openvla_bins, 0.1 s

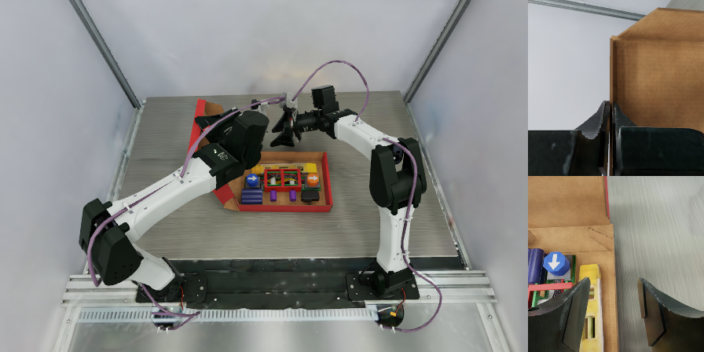R 35 -134 891, -95 11 30, 6 -86 51, 48. L -157 -144 696, -50 -66 56, 28 49 83, 2. Camera 853, -2 -50 -87

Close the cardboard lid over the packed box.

128 128 128 128 128 128 130 130 128 128 128 126 129 0
